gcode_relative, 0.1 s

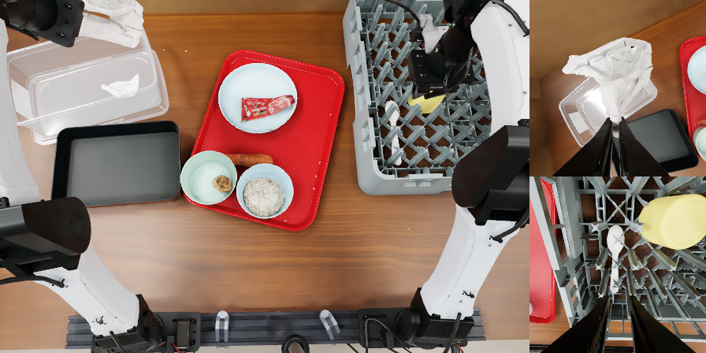R 432 -284 160, -2 0 -100, -1 -100 0, 22. L 475 325 324, 55 3 -84, -32 -92 -24, 9. Camera 66 30 789, 30 -1 -95, -2 -100 0

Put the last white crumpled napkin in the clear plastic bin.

T1 G91 G1 X0.0 Y0.0 Z0.0 A0.0 B0.0 C0.0 S22.2
T2 G91 G1 X1.8 Y8.4 Z0.7 A0.9 B-0.4 C0.1 S3.2
